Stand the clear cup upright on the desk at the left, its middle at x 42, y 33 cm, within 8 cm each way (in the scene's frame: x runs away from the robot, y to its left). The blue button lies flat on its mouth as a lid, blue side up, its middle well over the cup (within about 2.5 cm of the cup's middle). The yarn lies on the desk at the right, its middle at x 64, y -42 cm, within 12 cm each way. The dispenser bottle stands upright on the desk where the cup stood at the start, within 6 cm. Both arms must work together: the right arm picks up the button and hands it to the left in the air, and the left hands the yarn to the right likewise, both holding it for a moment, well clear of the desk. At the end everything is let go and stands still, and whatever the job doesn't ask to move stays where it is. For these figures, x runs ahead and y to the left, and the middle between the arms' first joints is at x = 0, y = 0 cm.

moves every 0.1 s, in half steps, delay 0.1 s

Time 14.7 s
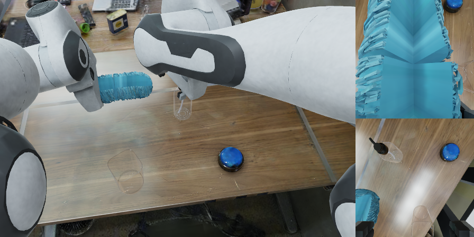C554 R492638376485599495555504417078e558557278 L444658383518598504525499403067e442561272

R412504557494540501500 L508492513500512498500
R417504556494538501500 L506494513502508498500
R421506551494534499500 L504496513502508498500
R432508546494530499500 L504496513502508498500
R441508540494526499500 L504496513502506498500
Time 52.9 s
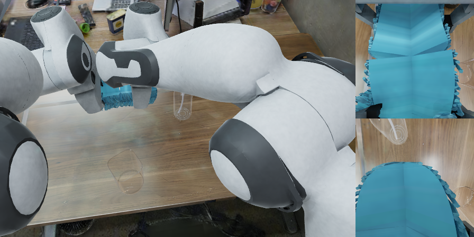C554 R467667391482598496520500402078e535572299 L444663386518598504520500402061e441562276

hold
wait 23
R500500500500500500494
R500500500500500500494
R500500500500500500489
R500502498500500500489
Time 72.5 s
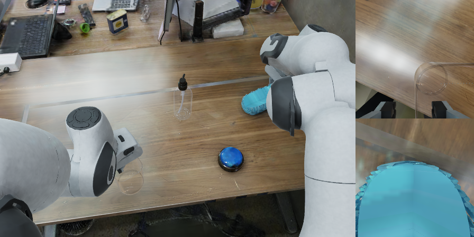C554 R595713430483598491546500411077e570604335 L454690334501600501582499558037e449555254

L501526506
L501520506
L501516506
L499512508
L499510508
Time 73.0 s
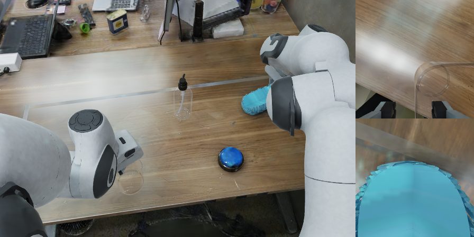C554 R595713430483598491546500411077e570604335 L454692334501600501581499558037e449556257

L499510508498500502495
L499510508498500502495
L501510508498502502491
L501510508498502502491
L501510508498502502491
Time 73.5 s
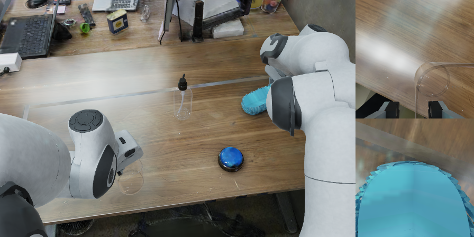C554 R595713430483598491546500411077e570604335 L454692334500600501581499559022e449556257

L499510508498502502494
L499510508498502500493
L499510508498502500494
L499510508498502500496
L501510508498502500495
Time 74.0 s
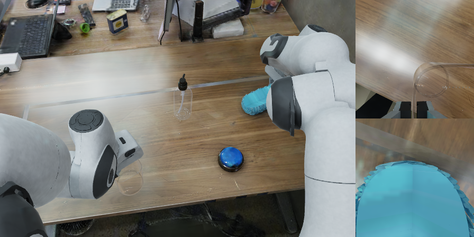C554 R595713430483598491546500411077e570604335 L454692334500600501581499559004e449556257

L501510506
L501510506
L501510506
L501510506498502500506
L501510506
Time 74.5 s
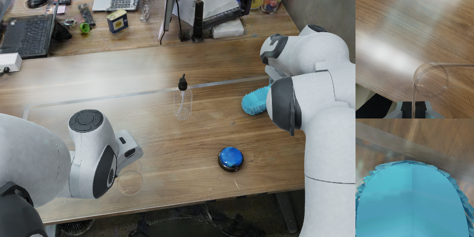C554 R595714430483598491546500411077e570604335 L454692334500600501581499559003e449556257

L501510506
L501510506
L501510506
L499510506
L499510504
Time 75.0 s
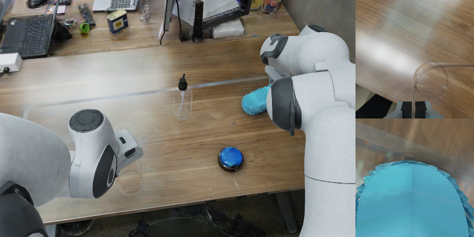C554 R595714430483598491546500411077e570604335 L454692334500600501581499558003e449556257

L500510502
L500510500
L500510498
L500510498
L500510498
L500510498
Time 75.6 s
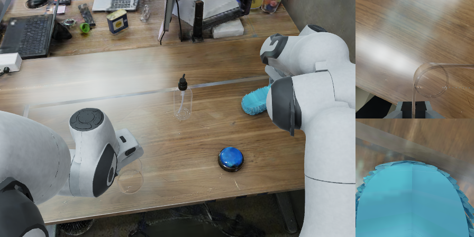C554 R595713430483598491546500411077e570604335 L454692335500600502582499558003e448556258

R502482500 L498494498
R506466503 L498478498
R511432506 L476458498496494499500
R517404505 L454438499496490499500
R509398493496494499500 L427440501498486500500
